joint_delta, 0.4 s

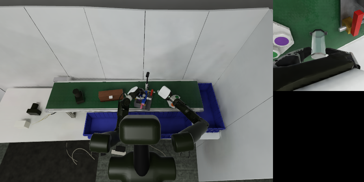R joints -28 -42 48 14 -81 0 -15, 510 -207 82, 56 -6 -83, 47 84 26, 28, tips -5 123 171, -8 170 176, -15 118 112, -34 121 109, -54 124 107. L joints -21 -9 -1 6 51 11 -40, 458 -39 126, -16 -83 -53, 98 -19 1, 23, tips 6 132 165, 8 175 171, 20 125 109, 38 127 108, 58 129 106. Camera -161 9 1270, 51 2 -86, -1 -100 -2

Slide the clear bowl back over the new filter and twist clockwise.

R570528445516588522390472l500500500 L500500500500500500500477i500499500
